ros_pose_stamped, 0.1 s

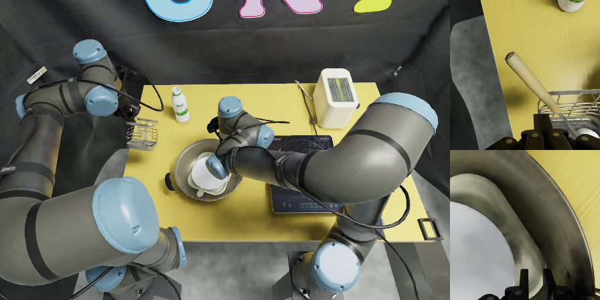R 422 -28 51, -1 1 -100, 60 -80 -2, 17. L 477 325 243, 9 -2 -100, -17 -99 0, 3. Camera -118 -33 999, 53 2 -85, 0 -100 -2
right_pose: {position: {x: 0.4224, y: -0.0281, z: 0.0512}, orientation: {x: -0.949, y: -0.314, z: 0.006, w: 0.006}}
right_gripper: {position: 0.0172}
left_pose: {position: {x: 0.4769, y: 0.3248, z: 0.2427}, orientation: {x: 0.995, y: -0.086, z: 0.044, w: 0.004}}
left_gripper: {position: 0.0029}

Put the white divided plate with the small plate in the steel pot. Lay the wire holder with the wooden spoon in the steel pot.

right_pose: {position: {x: 0.4212, y: -0.0186, z: 0.1130}, orientation: {x: -0.949, y: -0.314, z: 0.011, w: 0.024}}
right_gripper: {position: 0.0170}
left_pose: {position: {x: 0.4767, y: 0.3249, z: 0.2426}, orientation: {x: 0.995, y: -0.086, z: 0.044, w: 0.004}}
left_gripper: {position: 0.0002}
